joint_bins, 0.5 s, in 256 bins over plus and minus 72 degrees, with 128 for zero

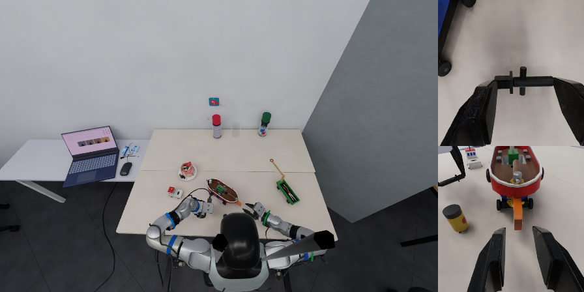R joints -24 -75 65 -20 52 -21 3, 247 -73 68, 55 78 -30, 82 -58 -1, 27. L joints -59 85 -66 -26 -24 24 -48, 234 153 54, 10 -36 -93, -98 11 -15, 55. Camera -72 47 1008, 63 2 -78, 0 -100 -3

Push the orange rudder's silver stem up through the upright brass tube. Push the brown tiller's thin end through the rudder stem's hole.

128 128 128 128 128 128 128 87 146 119 160 117 60 181 189 43
